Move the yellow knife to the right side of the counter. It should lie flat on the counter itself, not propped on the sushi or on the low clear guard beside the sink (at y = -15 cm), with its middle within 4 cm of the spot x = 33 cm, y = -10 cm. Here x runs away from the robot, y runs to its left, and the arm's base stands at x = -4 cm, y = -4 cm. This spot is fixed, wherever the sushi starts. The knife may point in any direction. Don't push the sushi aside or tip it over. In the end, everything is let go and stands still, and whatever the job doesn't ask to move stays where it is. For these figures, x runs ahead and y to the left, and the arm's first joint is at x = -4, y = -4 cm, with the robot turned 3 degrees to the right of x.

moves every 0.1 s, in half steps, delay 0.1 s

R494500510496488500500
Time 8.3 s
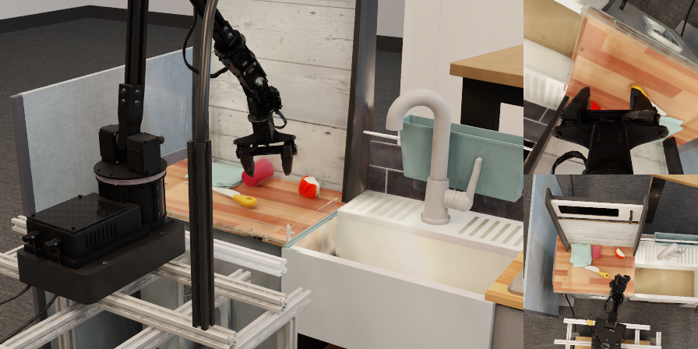C520 R502616576515594530401512510050

R487504517488476502500
R481508527483468503500
R472512536483462503500
R469516538481460504500
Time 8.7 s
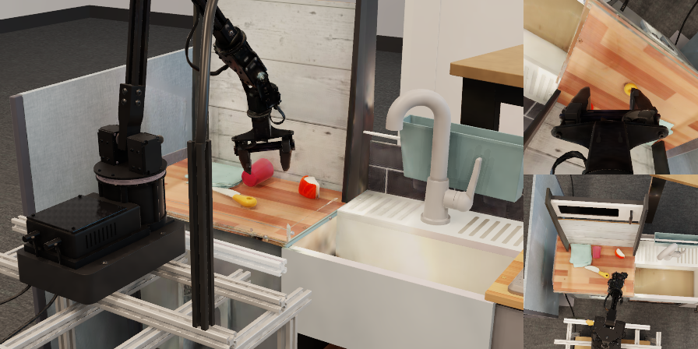C520 R500616581510596526401512496050

R471518537481460504500
R472524536481458504500
R476528530483462503500
R485522518488476502500
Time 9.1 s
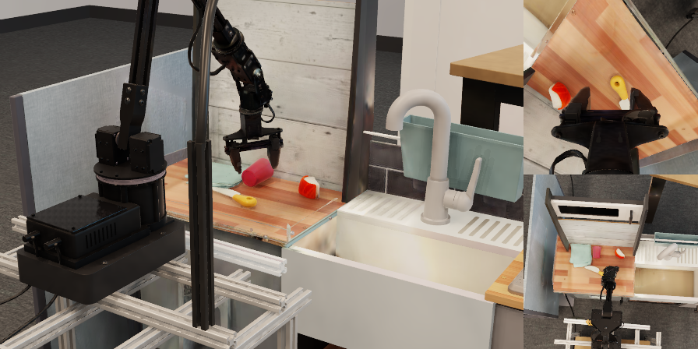C520 R495619589503598518405508471050

R487524510488478502500
R491524508488476502500
R491524508489478501500
R491522505489482501500
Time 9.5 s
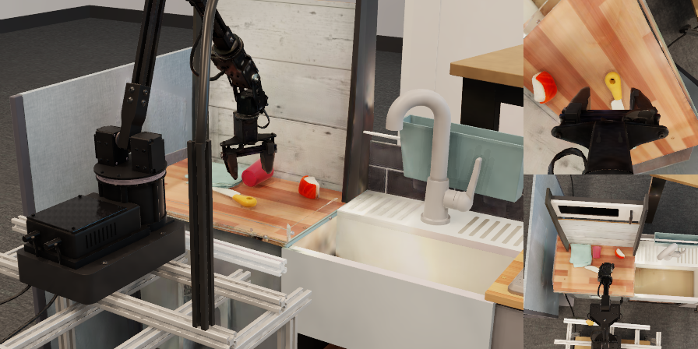C520 R493623593500599512409505458050

R495514503493488499500
R496514500494486501500
R497514499494484501500
R496518498489484501500
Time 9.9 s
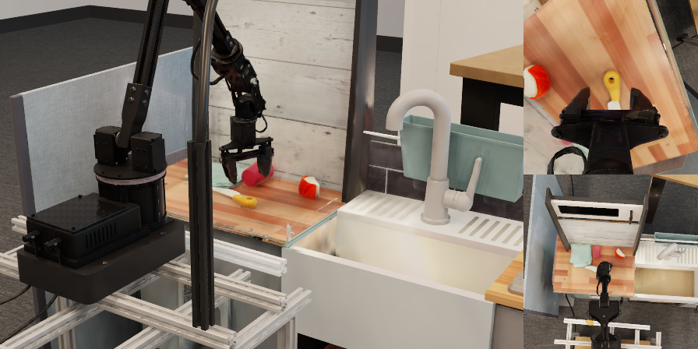C520 R491625595499600509413503450050

R495520498489484501500
R497514499494488501500
R498508497496492500500
R500504496496496500500
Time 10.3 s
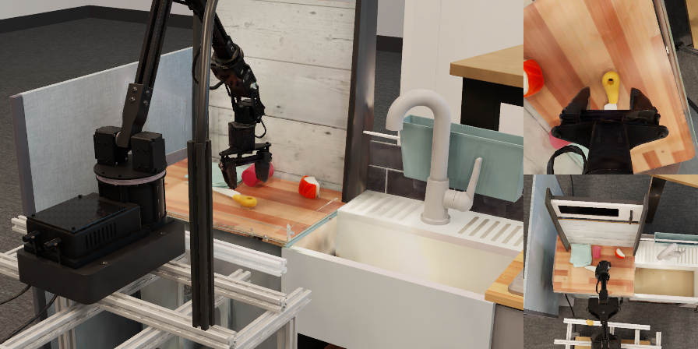C520 R491628595498600505417501445050

R500502496
R500502496
R499504494
R500504496
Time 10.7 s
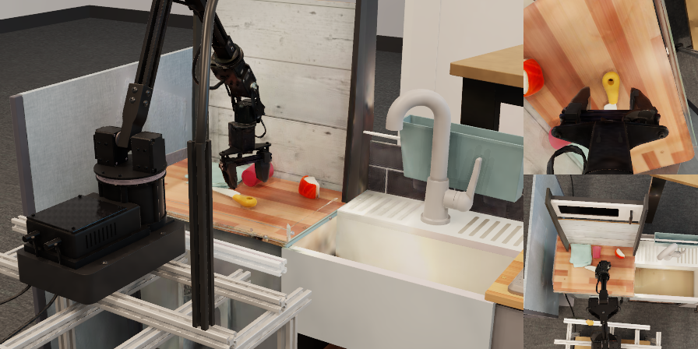C520 R491628595498600505417501444050

R499502498
hold
hold
hold
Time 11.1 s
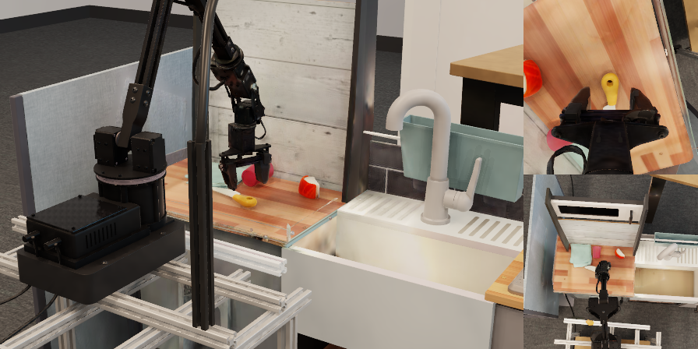C520 R491628595498600504418500443050

R500514500
R499524503
R500528504
R501524506
R501516506
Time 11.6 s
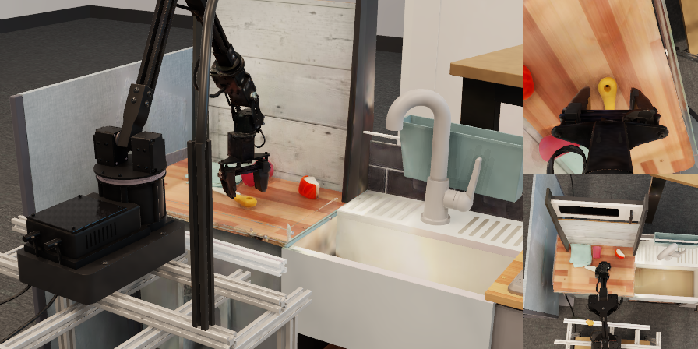C520 R490633594497600501418498443050

R501514506
R503514505
R502516503
R502516503
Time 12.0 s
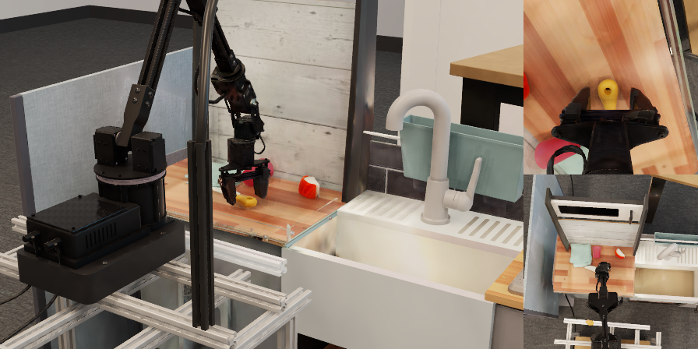C520 R490636595497600502418498443050

R502510503
R502504503
R503500505
R502500503
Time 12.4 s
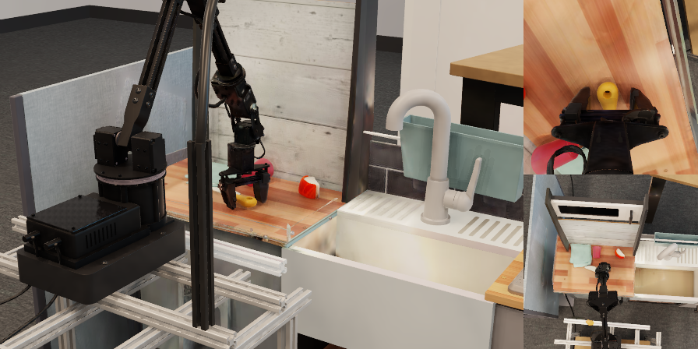C520 R490637595497600501418498443050

R502500503
R503500505
hold
hold
hold
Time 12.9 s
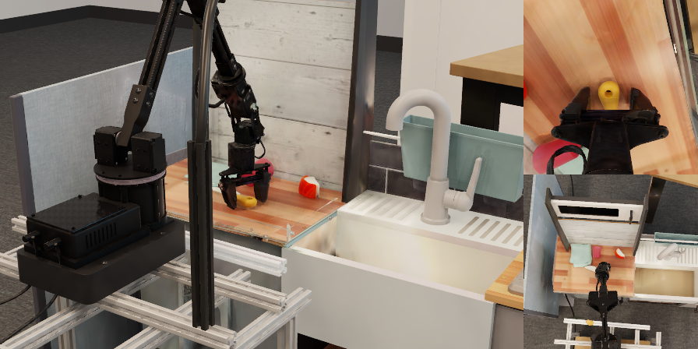C520 R490637595497600502418499443050

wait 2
R500500500498500501460
R500500500500500500460
R499500498498500501463
R499500498498500501475
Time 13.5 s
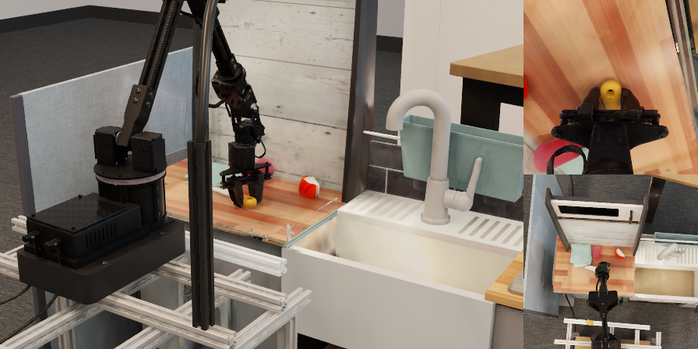C520 R491637595497600503418499443026

R498500497498500501475
R500500500500500500475
R500480500
R499460498
R506430494
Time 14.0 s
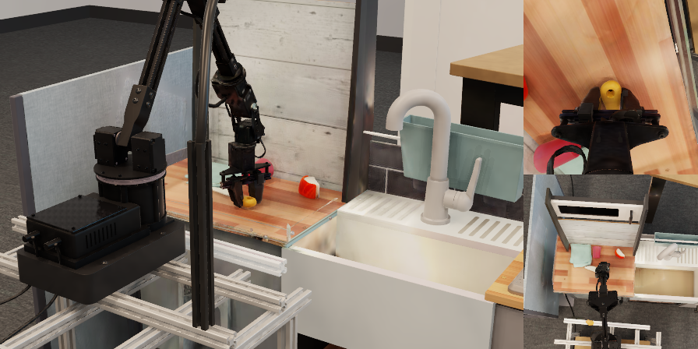C520 R490636595497600502418499443026

R516408496
R515436498
R508474498
R505496497
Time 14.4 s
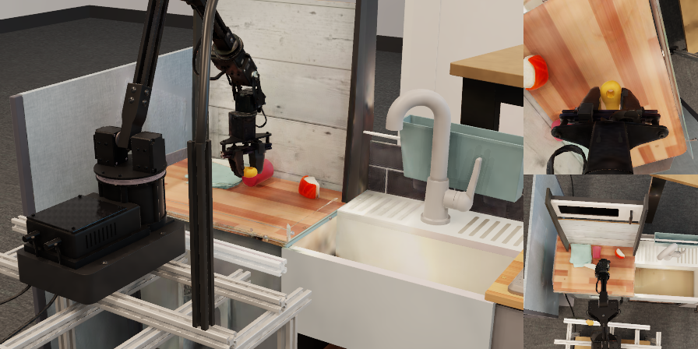C520 R491623595497600503419499442026

R504498495
R504500495
R502498496
R502500496
hold
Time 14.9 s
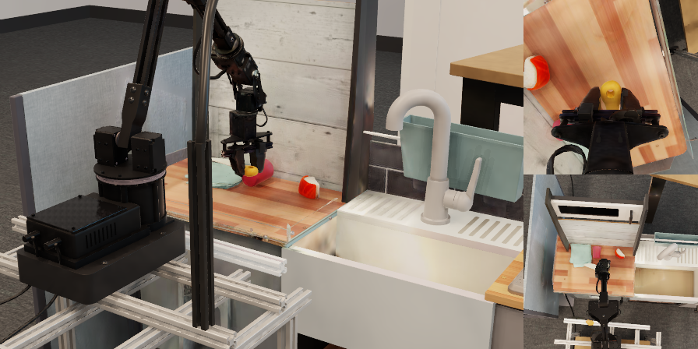C520 R491623595497600503419499442026

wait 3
R504498495500514500490
R509496488500526500490
R515494482500536500490
R519492480500540500490
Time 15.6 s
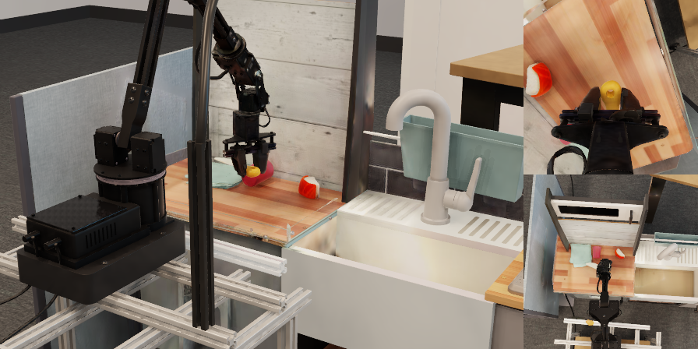C520 R493623594497600503414499450026

R518492476500542500490
R517492477500542500490
R517496477498542501490
R518496478498542501490
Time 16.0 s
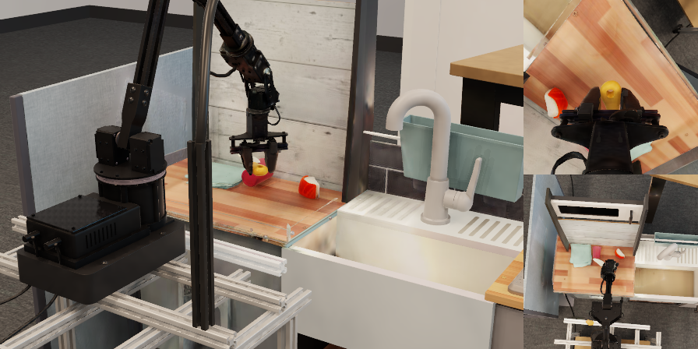C520 R498621591499600504403500476026

R519496480501542502490
R519496480500542500490
R516498484498544501490
R517500486501542502490
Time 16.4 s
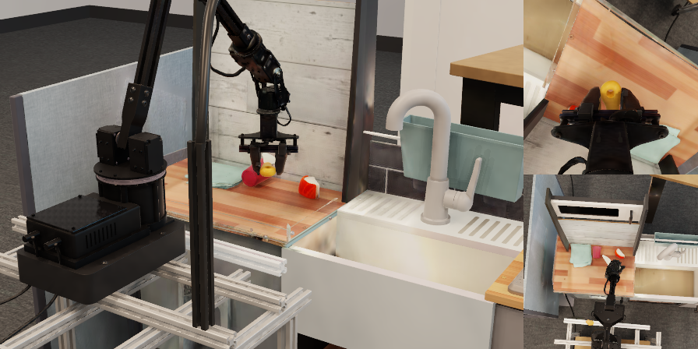C520 R503620587499600504400499505026

R518500487501542502490
R519502489500544500490
R520504491500542500490
R520506491500542500490
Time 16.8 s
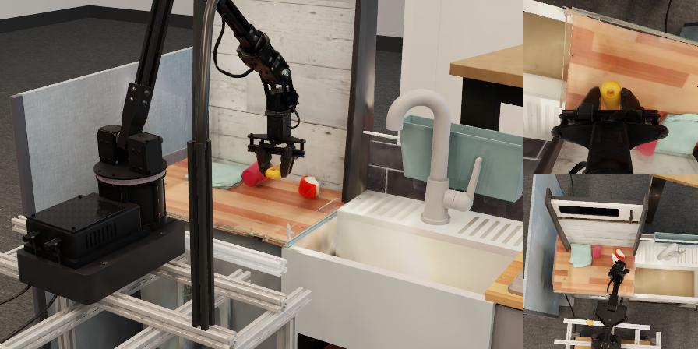C520 R506620583500600504406499534026

R522506494502542499490
R522510494500540500490
R521514497500542500490
R521520500500542500490
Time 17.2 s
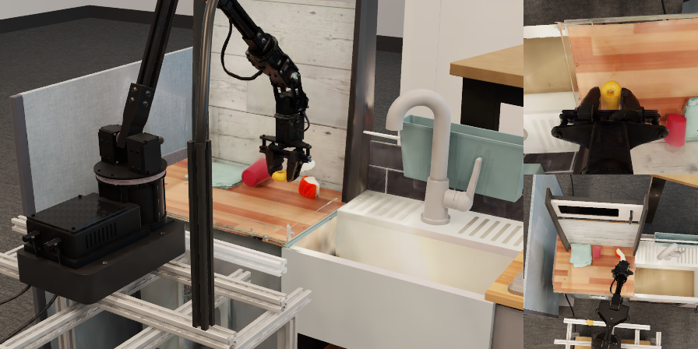C520 R510622581501600504419498559026

R514522504502538499490
R506522506502536499490
R502532508502520499490
R501538506
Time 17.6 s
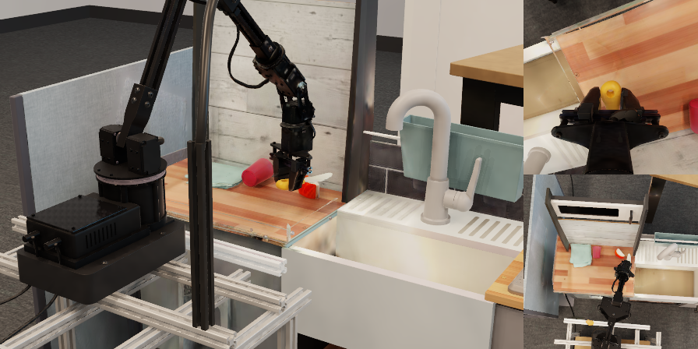C520 R512626579501600503436499577026

R502538503
R502530503
R502524503
R500516504
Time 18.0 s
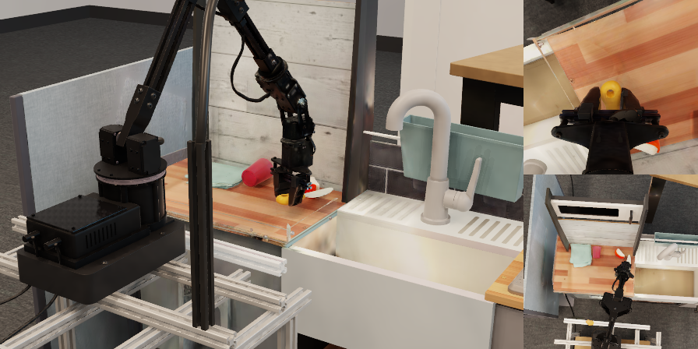C520 R512632579501600502437499578026

R503514505
R502512508
R501516506
R503516505
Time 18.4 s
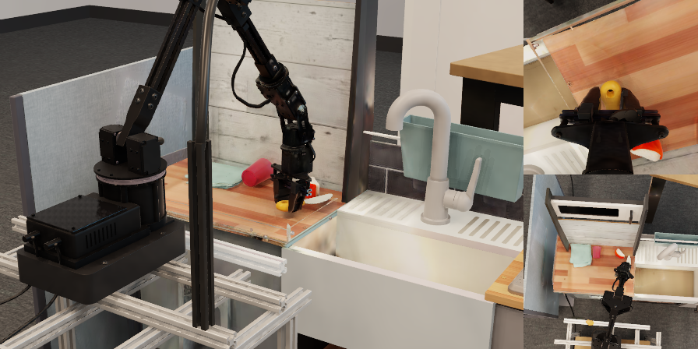C520 R512635579501600502437499578026

R503514505
R501508506
R501502506
R503502505
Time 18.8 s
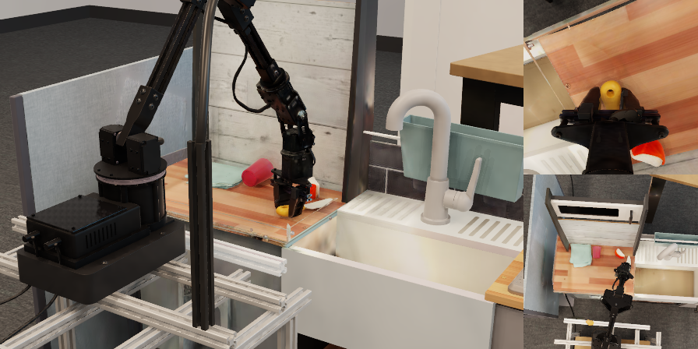C520 R512637579501600502437499578026

R503502505
R503502505
hold
hold
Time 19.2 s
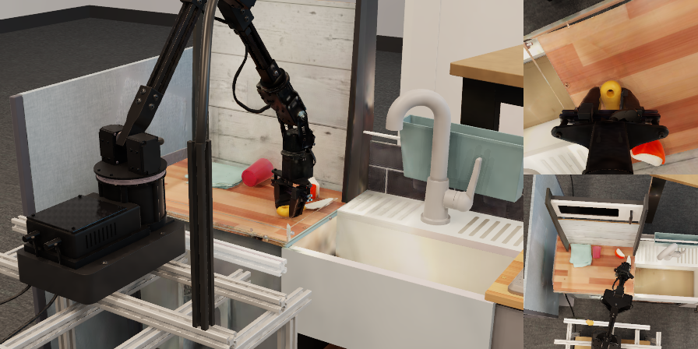C520 R513637580501600503437499578026

hold
hold
R498500501500500500525
R500500500500500500525
R500500500500500500521
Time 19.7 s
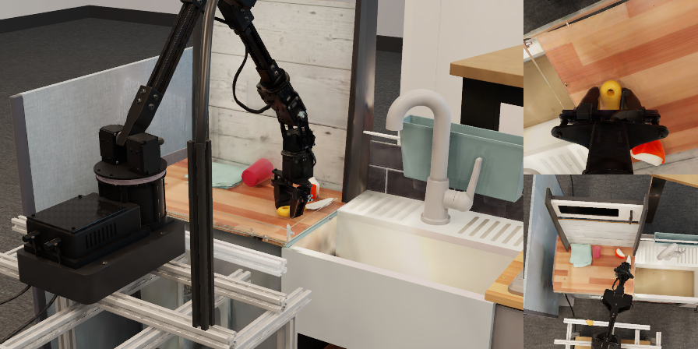C520 R513637580501600503437499578036

hold
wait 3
R500478500
R500456500
R495436496
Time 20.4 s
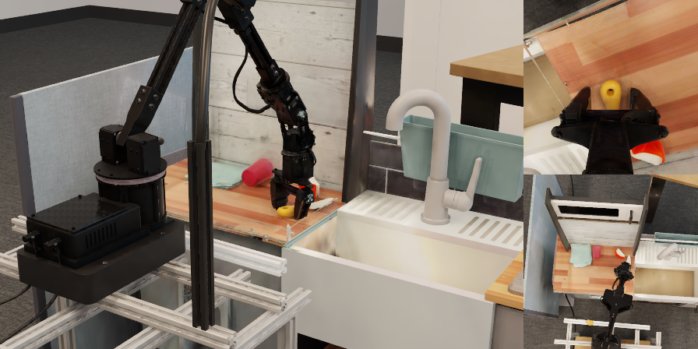C520 R513636580501600503437499578049

R492422491
R488430484
R483446475
R485472478
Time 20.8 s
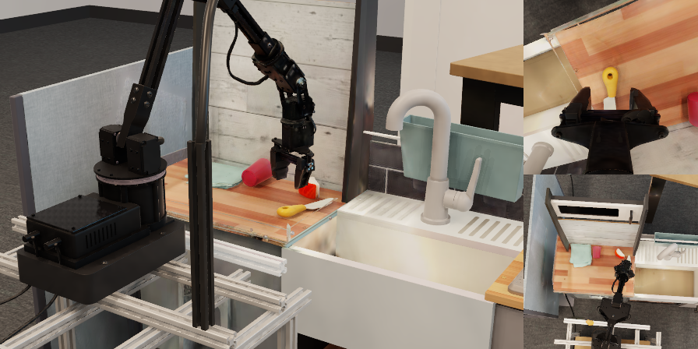C520 R513622580503600505437498578049

R492490486
R495500491
R492502491
R492502491
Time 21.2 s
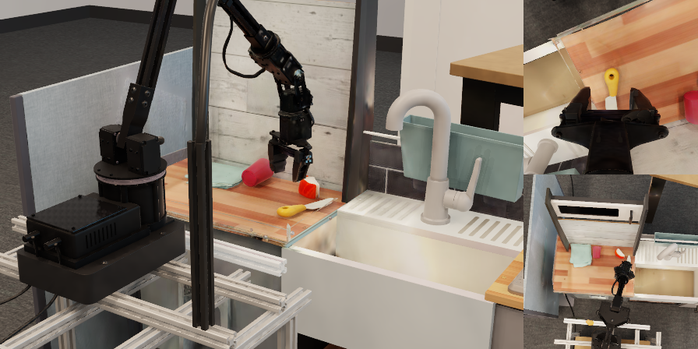C520 R512620578503600505437498578049

R497500495
R496500498
hold
hold
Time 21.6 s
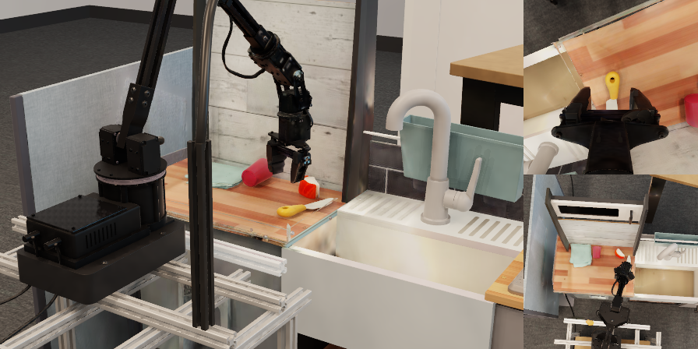C520 R511620577502600504437498578049

hold
hold
hold
hold
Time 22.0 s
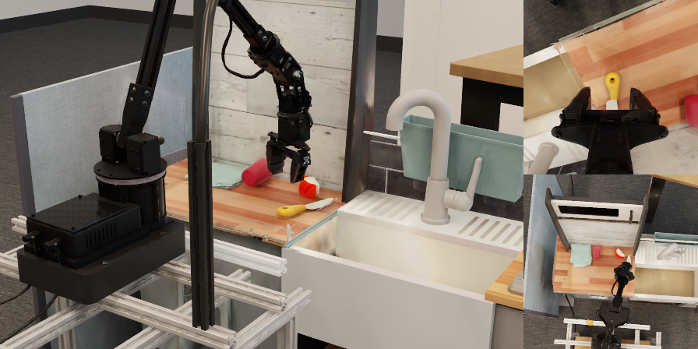C520 R511620577502600504437498578049

hold
hold
hold
hold
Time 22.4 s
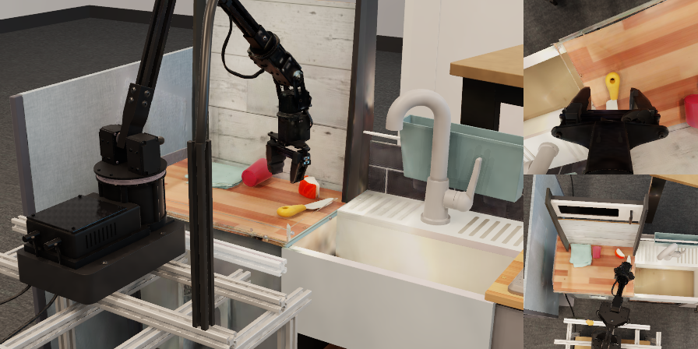C520 R511620577502600504437498578049

hold
hold
hold
hold
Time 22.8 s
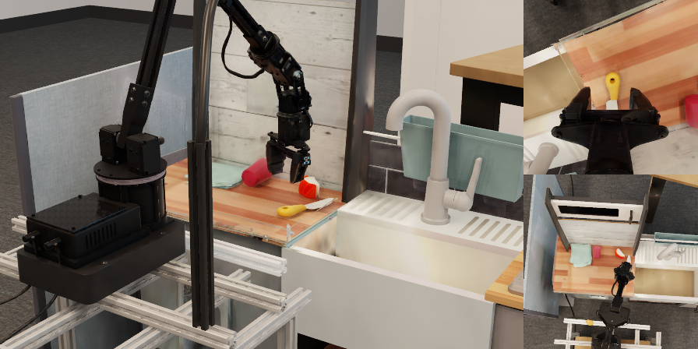C520 R511620577502600504437498578049

done
